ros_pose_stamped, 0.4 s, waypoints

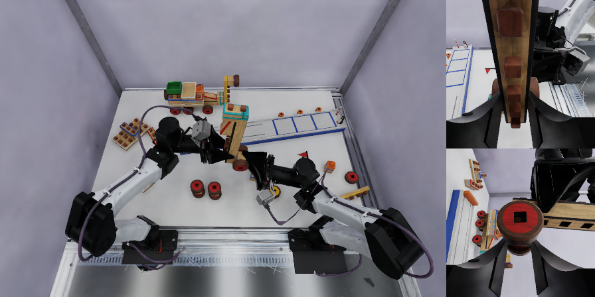R 216 -40 245, 20 98 6, 0 -6 100, 31. L 217 9 289, -4 -100 0, -100 4 1, 31. Camera -173 15 960, 51 2 -86, 1 -100 -2
right_pose: {position: {x: 0.2164, y: -0.0404, z: 0.2452}, orientation: {x: 0.072, y: 0.681, z: 0.725, w: 0.069}}
right_gripper: {position: 0.0314}
left_pose: {position: {x: 0.2174, y: 0.0086, z: 0.2892}, orientation: {x: 0.492, y: -0.507, z: 0.487, w: 0.514}}
left_gripper: {position: 0.0314}

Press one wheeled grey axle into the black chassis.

right_pose: {position: {x: 0.2057, y: -0.0315, z: 0.2510}, orientation: {x: 0.032, y: 0.699, z: 0.713, w: 0.038}}
right_gripper: {position: 0.0000}
left_pose: {position: {x: 0.2149, y: 0.0018, z: 0.2892}, orientation: {x: 0.485, y: -0.512, z: 0.486, w: 0.517}}
left_gripper: {position: 0.0000}
